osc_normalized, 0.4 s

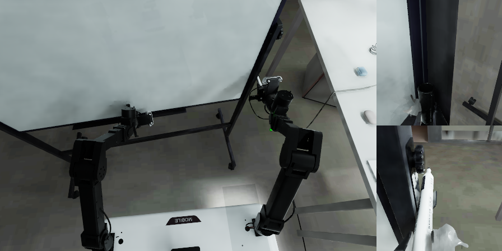R 592 -417 103, 97 9 -24, 9 -100 -1, 15. L 567 223 -53, 70 7 -71, -71 -5 -70, 13. Camera 41 -33 865, 44 -3 -90, -9 -100 -2

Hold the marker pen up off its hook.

[0.004, 0.003, 0.057, 0.000, 0.000, 0.000, 1.00, -0.051, 0.005, 0.106, 0.000, 0.000, 0.000, 1.00]
